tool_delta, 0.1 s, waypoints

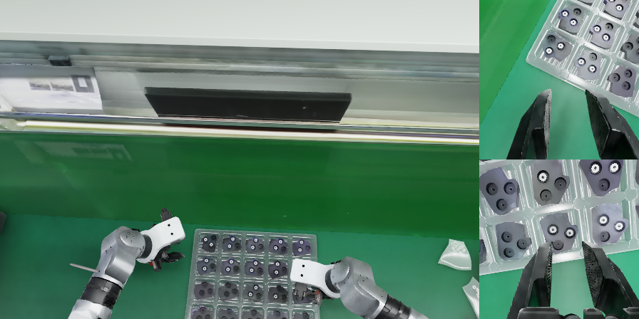R 153 963 214, -35 93 7, 23 2 97, 25. L -141 926 296, 53 82 21, 39 -2 -92, 29. Camera 1013, 0 87 50, 100 1 0

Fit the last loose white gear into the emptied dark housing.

R396550469500503499501 L500500500500499500501
